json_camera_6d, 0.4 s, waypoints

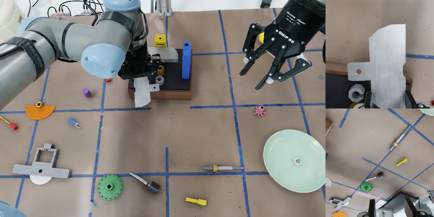R 194 -66 518, -38 68 63, 61 69 -38, 43. L -71 -101 772, 5 42 90, -99 12 0, 48. Camera 802, -5 -42 -91
{"right": {"position": [0.194, -0.066, 0.518], "rotation": [0.698, -0.236, 0.676, 0.608, 0.695, -0.385], "gripper": 0.043}, "left": {"position": [-0.071, -0.101, 0.772], "rotation": [0.103, 0.898, -0.428, -0.993, 0.115, 0.002], "gripper": 0.048}}

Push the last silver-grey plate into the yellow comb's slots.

{"right": {"position": [0.194, -0.066, 0.518], "rotation": [0.698, -0.236, 0.676, 0.608, 0.695, -0.385], "gripper": 0.043}, "left": {"position": [-0.065, -0.121, 0.777], "rotation": [0.517, 0.763, -0.389, -0.854, 0.489, -0.176], "gripper": 0.037}}
